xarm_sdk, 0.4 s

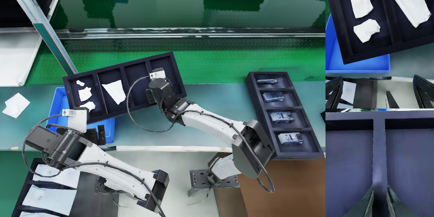R 363 42 222, 87 25 -43, 27 -96 0, 16. L 148 284 257, 71 6 -70, 5 -100 -4, 98. Camera -127 36 859, 50 -3 -86, -5 -100 1
right.set_servo_cartesian([362.9, 42.0, 222.4, -179.4, -64.7, 15.1])
right.set_gripper_position(142)
left.set_servo_cartesian([147.9, 284.5, 256.6, -176.7, -45.3, 0.5])
left.set_gripper_position(850)

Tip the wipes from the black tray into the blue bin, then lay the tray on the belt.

right.set_servo_cartesian([376.0, 92.1, 237.2, -212.2, -73.6, 45.3])
right.set_gripper_position(0)
left.set_servo_cartesian([148.0, 284.4, 256.7, -176.6, -45.3, 0.4])
